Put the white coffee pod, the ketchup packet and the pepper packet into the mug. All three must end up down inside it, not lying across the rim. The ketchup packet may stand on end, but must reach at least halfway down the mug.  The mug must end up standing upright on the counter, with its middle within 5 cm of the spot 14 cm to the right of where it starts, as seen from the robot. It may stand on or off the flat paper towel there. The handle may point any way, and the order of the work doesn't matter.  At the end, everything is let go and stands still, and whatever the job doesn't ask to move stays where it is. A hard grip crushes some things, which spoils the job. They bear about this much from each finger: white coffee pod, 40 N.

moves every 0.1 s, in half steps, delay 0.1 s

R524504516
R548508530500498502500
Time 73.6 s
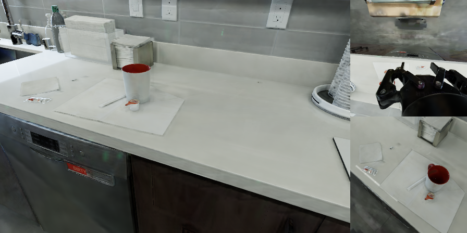C532 R383533373514599500408514537087e365447255

R591516556499494504500
R626524576497492504500
R650530591495490505500
R656536603495488505500
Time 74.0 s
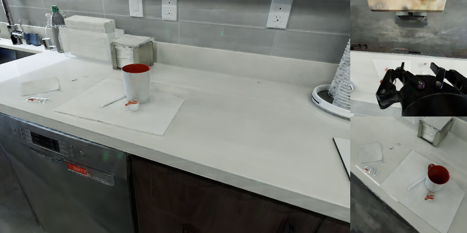C532 R394534379513599501407512536087e368446262

R658536607495488505460
R656536608495488505460
R656536608495486505460
R656536608495486503460
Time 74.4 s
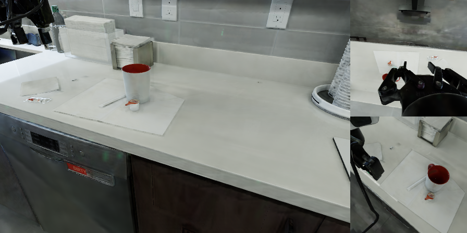C532 R417539393510600500406509532069e378446280

R656540608497488504467
R656544608497488504477
R654550606497488504486
R652554604495488503500
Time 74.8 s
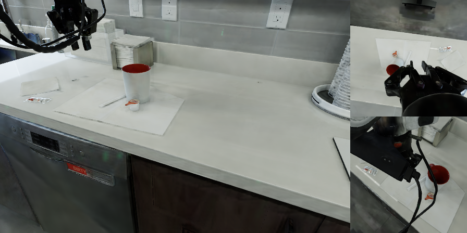C532 R439545407507600500404507528034e390451298

R628550588495490503500
R606544573493492503500
R568526545494492501500
R539510524494494501500
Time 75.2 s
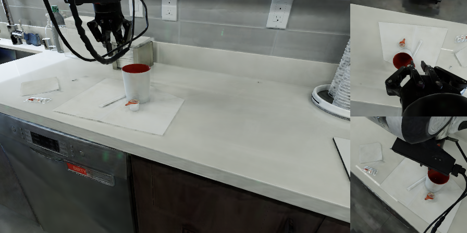C532 R457553420506600501403505525031e401461312

R517498507494496499500
R509492497496496499500
R505492493496496499500
R504496488494496499500
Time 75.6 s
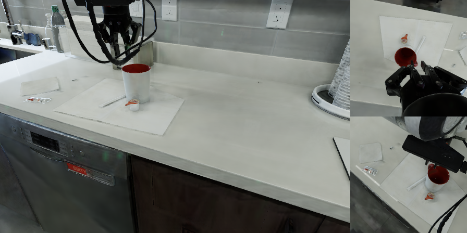C532 R460553423505600501403505524031e404465316

R503500490
R501502494
hold
hold
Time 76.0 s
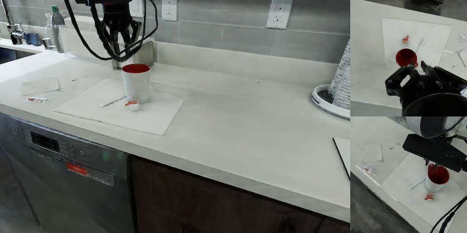C532 R460553422506600498403506522031e404465316

hold
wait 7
R498522500
R496546501
R498568502
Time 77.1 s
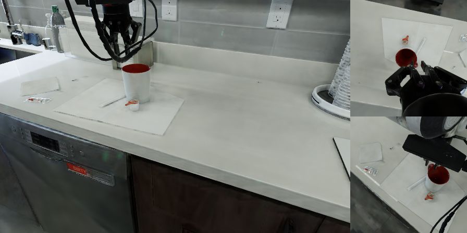C532 R460554422505600498403506522031e405466317

R498584502
R500576500
R500562500
R500538498505502497468
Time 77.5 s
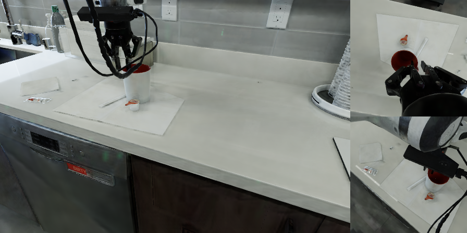C532 R460565422505600496402505521031e406468319

R500518498505502497468
R500506498505504497472
R501500496504504499481
R501500496504504499491
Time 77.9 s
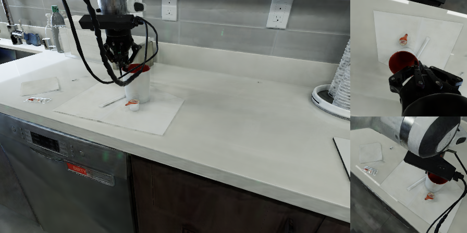C532 R460568422505600497402505520007e406470320

R501500496504504499493
R501476496504504499493
R501450496504504499493
R503418492
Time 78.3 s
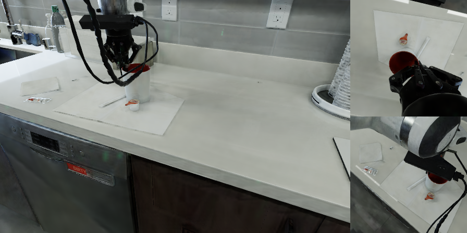C532 R460568422505600497402506520006e406469320

R509390491
R549396473
R587416457
R622448442
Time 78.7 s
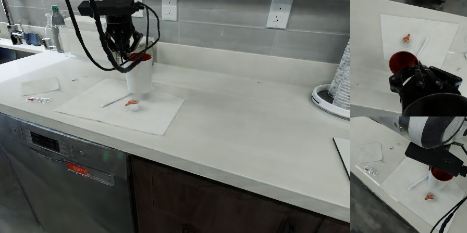C532 R463558421507600498403507522006e406467317

R639472436
R630494445
R613508460503498507493
R569528486503496507493
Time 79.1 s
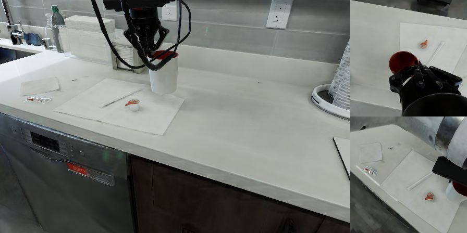C532 R484555410508600497403509524006e411468315

R532542505503496507493
R507550517503496505493
R498552524505496505493
R499538520506496503493
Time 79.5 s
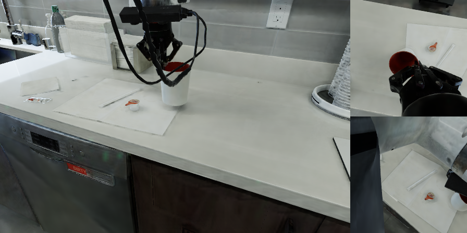C532 R491562407507600496403508523006e415471316

R498526516506498503493
R498510512506498503493
R497502510506498503493
R497500510506498503493
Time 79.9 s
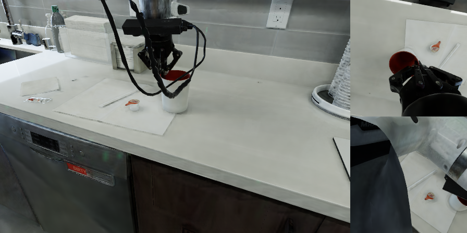C532 R491568408507600496403507523006e417474317

R497504510506498503493
R497504510506498503527
R497504510506498503527
R497504510506498503527
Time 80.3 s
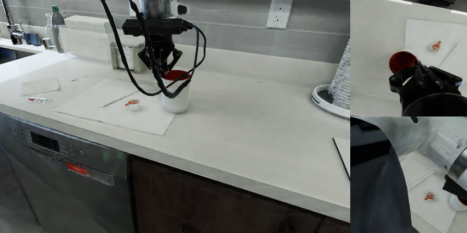C532 R491568409507600496403507523008e417474317

R495506507506498503523
R493480505504498503514
R494452501502498502505
R485412494502502502500
